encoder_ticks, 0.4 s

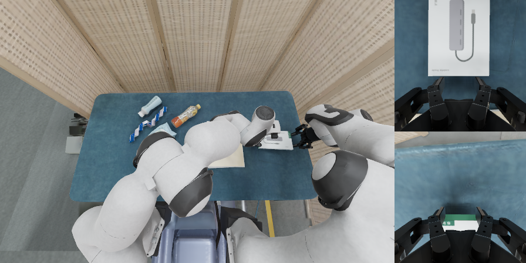R joints -15 31 -17 -113 27 133 -9, 511 -520 55, -1 22 -97, -100 -7 0, 55. L joints -33 47 -15 -91 1 148 -3, 495 -301 51, 1 -26 -97, -100 -7 1, 55. Camera 199 10 870, 34 5 -94, 12 -99 0
1883,2405,1854,764,2355,3556,1943,55,1668,2581,1876,1009,2058,3736,2018,55

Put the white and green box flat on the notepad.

1919,2354,1868,690,2360,3580,1972,55,1714,2521,1856,905,2039,3781,2053,55
